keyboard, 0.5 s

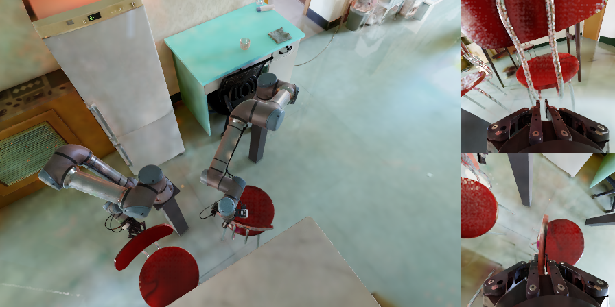R -1 1512 473, 7 99 10, 48 -12 87, 17. L -535 1758 434, 64 59 -50, -74 27 -62, 13. Camera 1455, 0 86 51, 100 0 0

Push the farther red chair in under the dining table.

R> a44 s5 e9 x17 L> x1
